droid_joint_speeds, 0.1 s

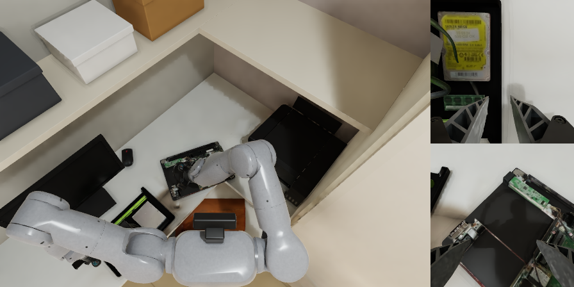R joints -154 105 120 -95 139 0 -8, 397 141 86, 30 40 -86, 87 -50 7, 82. L joints -70 -38 160 -118 28 -5 7, 52 496 51, 0 0 -100, -76 65 0, 26. Camera -105 8 1260, 51 -1 -86, 0 -100 1

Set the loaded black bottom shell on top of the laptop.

[-0.27, 0.18, 0.51, 0.11, 0.66, 0.24, -0.36, 0.00, 0.00, 0.00, 0.00, 0.00, 0.00, 0.00, 0.00, 0.69]
